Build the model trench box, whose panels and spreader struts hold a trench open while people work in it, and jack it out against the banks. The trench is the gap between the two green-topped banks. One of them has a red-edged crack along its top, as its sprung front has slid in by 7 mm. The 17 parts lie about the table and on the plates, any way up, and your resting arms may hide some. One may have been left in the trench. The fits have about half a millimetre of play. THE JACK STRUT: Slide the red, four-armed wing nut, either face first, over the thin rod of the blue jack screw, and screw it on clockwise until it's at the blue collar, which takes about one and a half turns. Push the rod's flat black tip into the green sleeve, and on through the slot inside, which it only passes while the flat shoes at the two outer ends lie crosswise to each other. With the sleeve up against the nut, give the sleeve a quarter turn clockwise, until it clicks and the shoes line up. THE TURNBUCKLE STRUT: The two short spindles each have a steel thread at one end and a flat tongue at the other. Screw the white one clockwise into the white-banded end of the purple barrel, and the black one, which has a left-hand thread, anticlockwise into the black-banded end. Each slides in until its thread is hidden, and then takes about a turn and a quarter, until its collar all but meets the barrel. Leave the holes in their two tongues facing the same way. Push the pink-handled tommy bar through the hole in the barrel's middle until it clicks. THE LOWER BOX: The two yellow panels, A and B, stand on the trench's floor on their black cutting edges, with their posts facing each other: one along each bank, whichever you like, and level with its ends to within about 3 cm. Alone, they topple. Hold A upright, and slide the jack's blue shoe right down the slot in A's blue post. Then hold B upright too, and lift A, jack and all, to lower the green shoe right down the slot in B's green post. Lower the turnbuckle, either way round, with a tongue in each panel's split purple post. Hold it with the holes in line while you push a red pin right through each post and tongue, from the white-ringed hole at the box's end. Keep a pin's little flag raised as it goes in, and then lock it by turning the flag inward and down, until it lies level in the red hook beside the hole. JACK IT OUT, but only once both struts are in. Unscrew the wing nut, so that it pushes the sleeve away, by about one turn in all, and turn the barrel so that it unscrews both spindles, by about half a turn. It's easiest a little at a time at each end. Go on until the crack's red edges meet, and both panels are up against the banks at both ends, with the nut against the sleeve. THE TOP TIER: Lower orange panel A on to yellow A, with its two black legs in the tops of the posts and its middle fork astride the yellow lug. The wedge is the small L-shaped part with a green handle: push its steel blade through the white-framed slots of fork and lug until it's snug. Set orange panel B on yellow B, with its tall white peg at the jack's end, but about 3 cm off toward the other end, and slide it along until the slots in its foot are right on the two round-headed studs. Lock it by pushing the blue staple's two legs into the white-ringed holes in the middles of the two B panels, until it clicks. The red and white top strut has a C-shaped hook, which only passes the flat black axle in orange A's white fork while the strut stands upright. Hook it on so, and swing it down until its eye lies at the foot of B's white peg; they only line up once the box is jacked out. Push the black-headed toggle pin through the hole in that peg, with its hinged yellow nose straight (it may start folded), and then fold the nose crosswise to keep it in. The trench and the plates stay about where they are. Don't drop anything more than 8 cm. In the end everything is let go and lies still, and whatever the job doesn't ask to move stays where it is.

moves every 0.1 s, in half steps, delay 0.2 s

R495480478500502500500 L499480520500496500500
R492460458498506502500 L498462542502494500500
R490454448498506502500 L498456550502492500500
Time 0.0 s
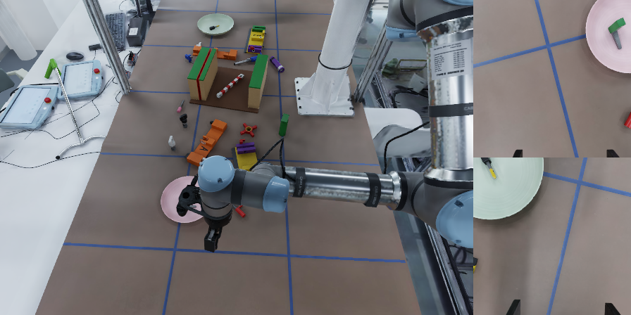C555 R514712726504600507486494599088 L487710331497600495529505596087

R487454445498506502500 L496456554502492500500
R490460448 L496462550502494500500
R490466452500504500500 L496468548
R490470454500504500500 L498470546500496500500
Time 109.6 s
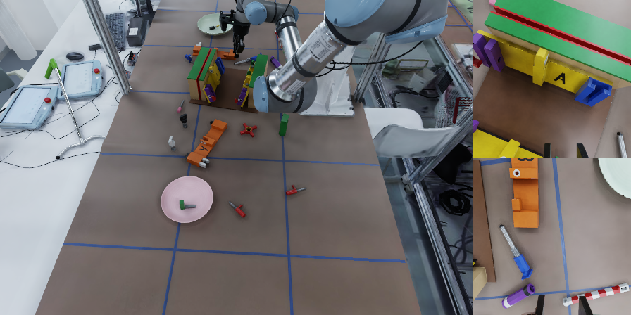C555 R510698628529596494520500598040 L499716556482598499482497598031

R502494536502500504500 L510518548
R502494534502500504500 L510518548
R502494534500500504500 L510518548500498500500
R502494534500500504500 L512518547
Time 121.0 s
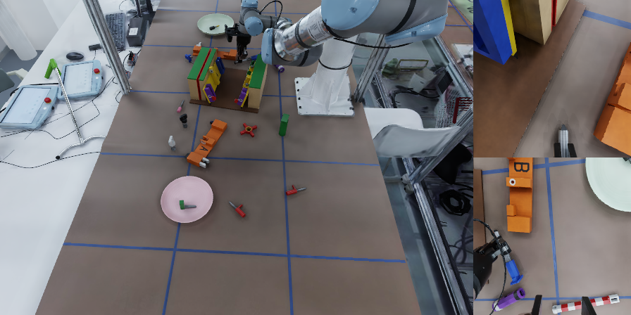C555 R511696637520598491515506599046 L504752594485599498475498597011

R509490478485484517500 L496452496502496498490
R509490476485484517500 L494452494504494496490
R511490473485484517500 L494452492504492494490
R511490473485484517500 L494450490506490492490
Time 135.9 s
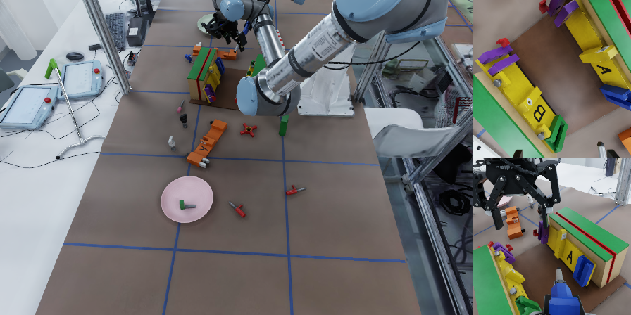C555 R513700585451564440432515571026 L500702548522597513431506573087

L516506463494502508500
L516506463494502508500
L516508461494502510500
L518508459494504510500
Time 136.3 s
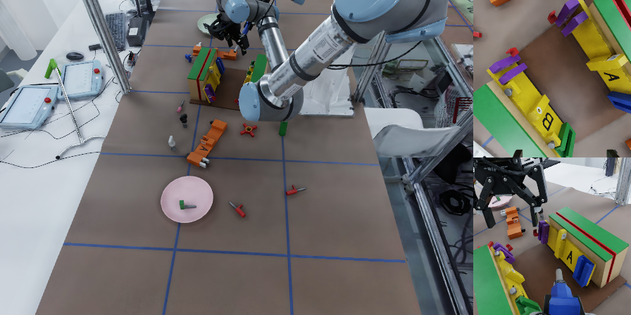C555 R513700585451564440432515571026 L502702542518598510432505574087

L520510457494504510500
L520510455494504510500
L520510453494504510500
L520510453494504510500
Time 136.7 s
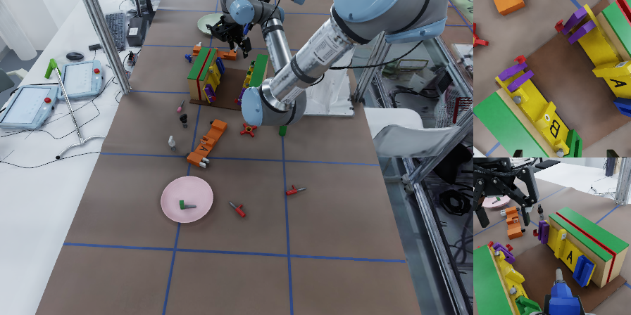C555 R513700585451564440432515571026 L504703537513599508433503574087

L516508463496502508500
L516508463494502508500
L516508463494502508500
L518510459494502510500
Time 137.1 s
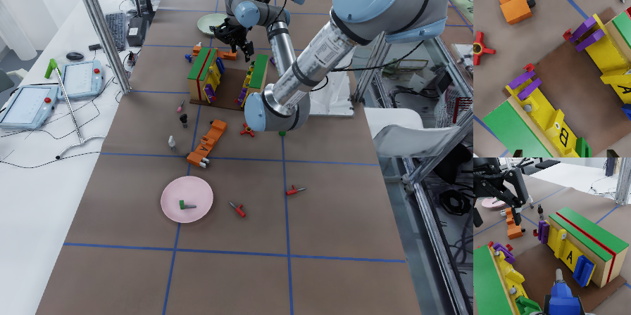C555 R513700585451564440432515571026 L506703532509599506434502575087

L520510457494504510500
L520512455494504510500
L520512455494504510500
L520512455492504510500
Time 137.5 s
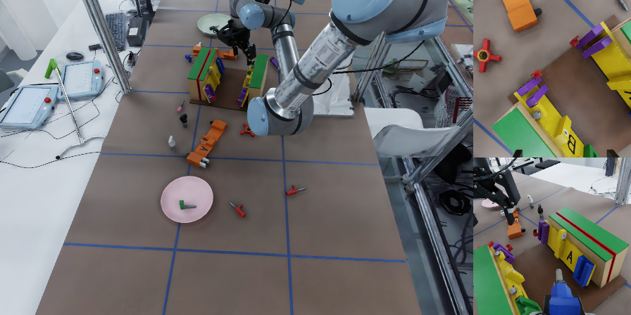C555 R513700585451564440432515571026 L507704527505600503435501576087

L518510463494502508500
L518510463494502510500
L518512463494502510500
L518512461494504510500
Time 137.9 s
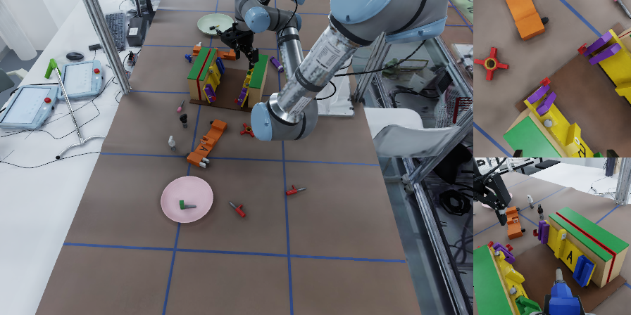C555 R513700585451564440432515571026 L509705522501600501436500577087

L518514457494504510500
L520514457492504510500
L520514455492504510500
L520514455492504510500
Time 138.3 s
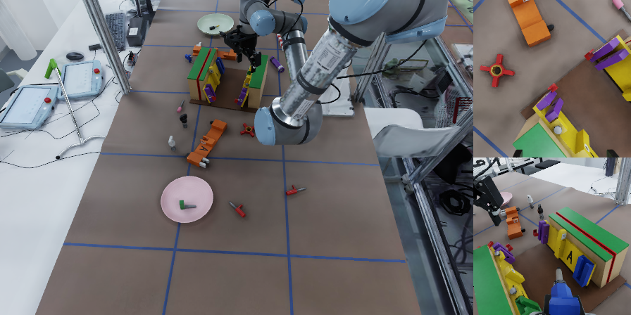C555 R513700585451564440432515571026 L511706518497600499436499577087

L516512465494502508500
L516514465494502508500
L516514465494502510500
L518516461494502510500
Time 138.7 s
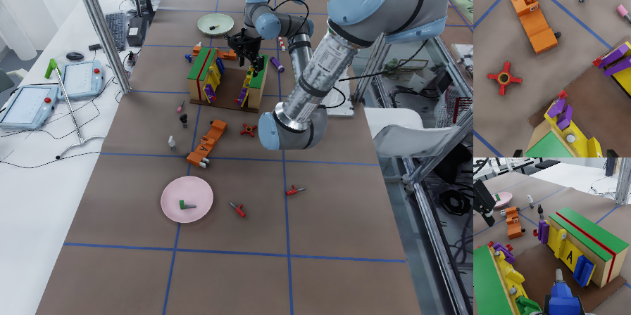C555 R513700585451564440432515571026 L513708513492600496438498578087

L520518459492504510500
L520518457493504512500
L520518457493504512500
L520518457493504512500
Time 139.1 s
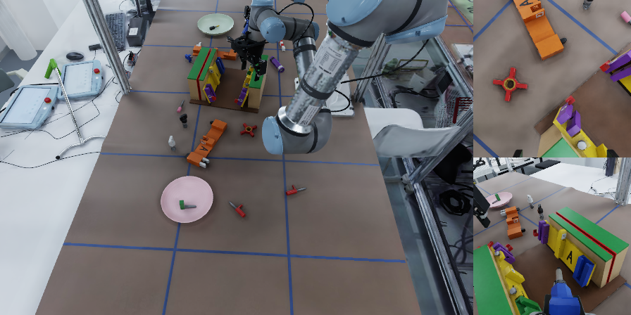C555 R513700585451564440432515571026 L514709508488599494438498579087

L516514465494502508500
L516516465494502508500
L516518465494502510500
L516520463492504510500
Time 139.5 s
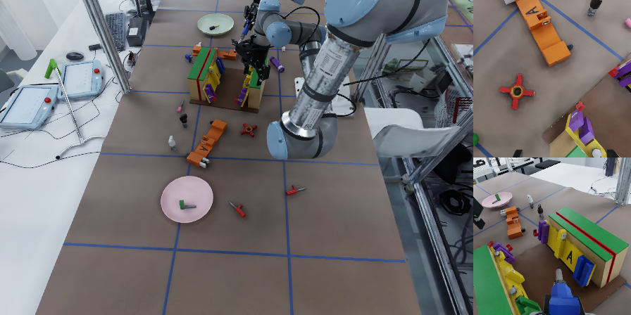C555 R513700585451564440432515571026 L517711503483598491440497580087

L516522461493504512500
L518522459493504512500
L518524459493504512500
L518524459491504512500
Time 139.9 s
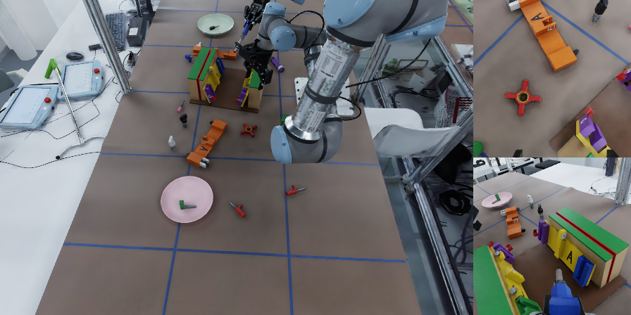C555 R513700585451564440432515571026 L518714498478597488441497581087

L515518467492504510500
L515520469492504510500
L513522467492504510500
L514526465493504512500
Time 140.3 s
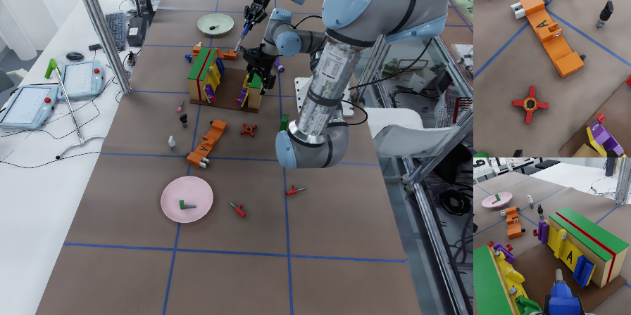C555 R513700585451564440432515571026 L520716494473595485442496582087

L514528463491504512500
L514530465491504512500
L514530463491504514500
L514530465491504514500
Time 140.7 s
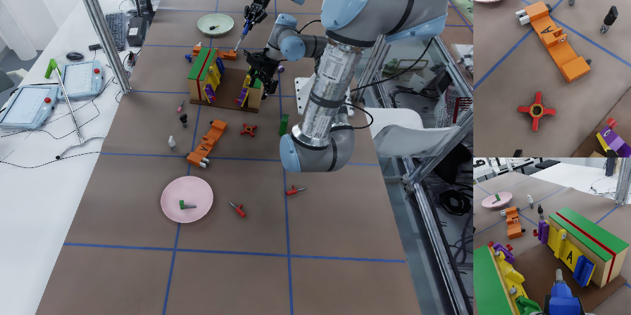C555 R513700585451564440432515571026 L521719489468593482444497583087

L512532465491504514500
L511534467491504514500
L511536469491504514500
L509538472489504515500
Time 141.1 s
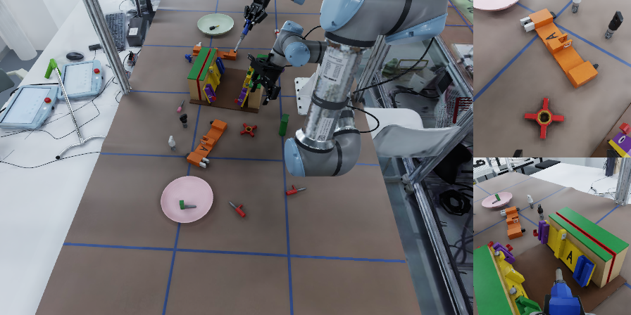C555 R513700585451564440432515571026 L522722485463591479445497584087

L509540472489504515500
L509542472489504517500
L507534476491504512500
L505536480491504512500
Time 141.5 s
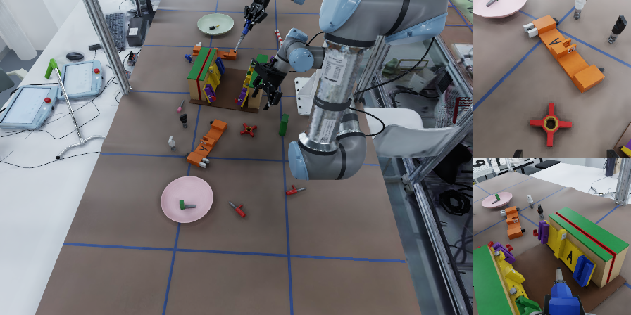C555 R513700585451564440432515571026 L523726481457587476447497585087

L501536484491504512500
L499538486489504513500
L499540488489504513500
L500538490491502512500
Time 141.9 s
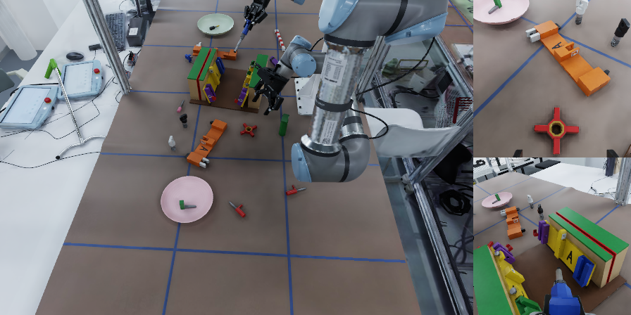C555 R513700585451564440432515571026 L524730478452583473448497585087

L500536490491502512500
L500534490492502510500
L500530490492502510500
L500524492494502506500
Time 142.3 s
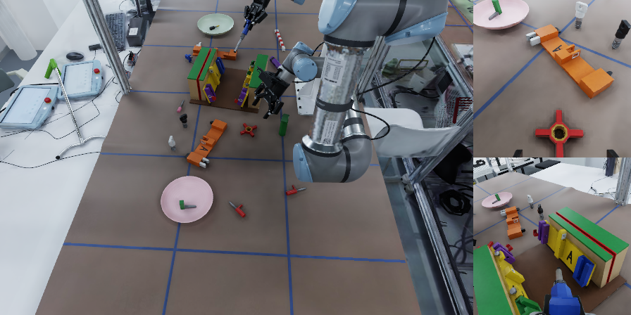C555 R513700585451564440432515571026 L523735477446579470449498586087

L500522496494502506500
L500520498494502506500
L498520500494502504500
L498520500496502504500
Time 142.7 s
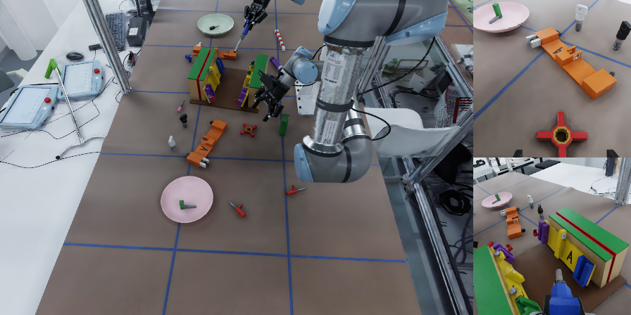C555 R513700585451564440432515571026 L523738476443576468450499587087

L498518502496502504500
L498516502
L498516504496502504500
L500514504
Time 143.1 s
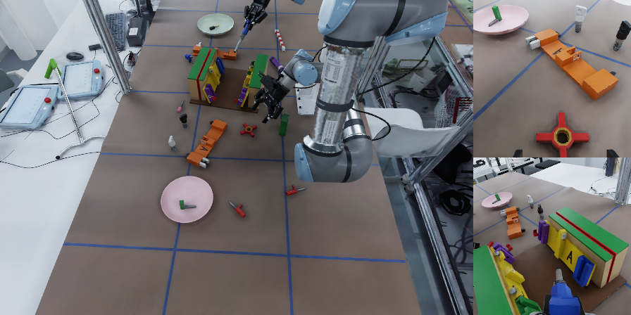C555 R513700585451564440432515571026 L522740476442574467451500587087

L500512502
L500512502498500504500
L500512502
L500510502
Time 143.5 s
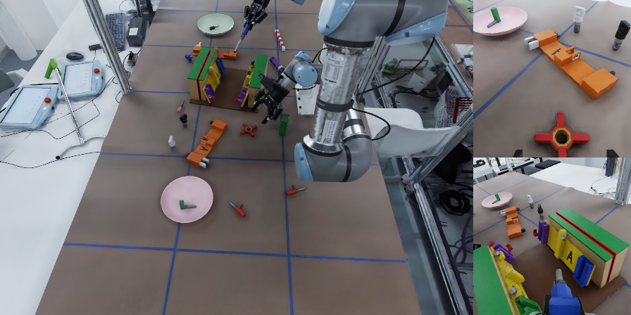C555 R513700585451564440432515571026 L522741476440573467451500587087

L500510502498500502500
L500510502
L500510502498502502500
L500510502
